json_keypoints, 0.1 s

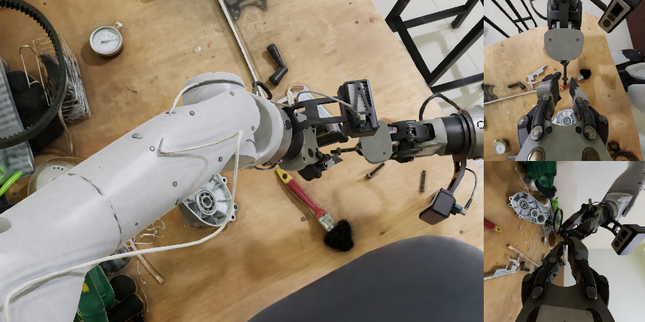R 326 -233 222, 31 95 0, 0 0 100, 8. L 339 -188 225, -20 -62 -76, -95 30 0, 15. Camera 194 28 1017, 23 -11 -97, -44 -90 0
{"right": {"points": [289.3, -347.3, 223.0, 326.1, -233.1, 208.3, 326.1, -233.0, 236.6]}, "left": {"points": [363.6, -113.8, 316.5, 322.8, -182.7, 225.4, 356.1, -193.4, 225.2]}}

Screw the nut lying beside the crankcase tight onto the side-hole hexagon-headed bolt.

{"right": {"points": [289.4, -347.4, 223.0, 326.1, -233.2, 212.5, 326.2, -233.2, 232.5]}, "left": {"points": [358.0, -132.1, 330.7, 323.0, -185.3, 227.6, 355.2, -195.9, 227.7]}}
